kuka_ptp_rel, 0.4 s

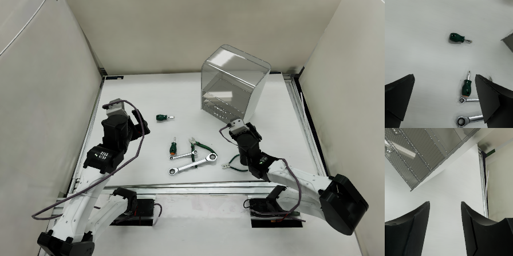R joints 43 61 23 18 47 -23, 296 -209 160, 97 -10 -23, 6 -80 60, 45. L joints -18 45 51 -35 -19 -26, 261 264 257, 89 7 -44, 19 -95 23, 87. Camera -184 13 956, 53 2 -85, 0 -100 -3

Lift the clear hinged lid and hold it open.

R: PTP_REL {A1 -1.67, A2 11.25, A3 -2.50, A4 20.95, A5 -10.55, A6 -17.78}
R: GRIP(34.1)
